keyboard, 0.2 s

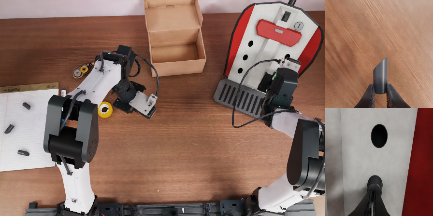R 391 823 427, 36 51 78, 91 -2 -41, 3. L -80 859 311, 31 93 -21, -54 -1 -84, 12. Camera 913, 0 94 35, 100 0 0

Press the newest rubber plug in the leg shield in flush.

R> d1 w1 L> x7
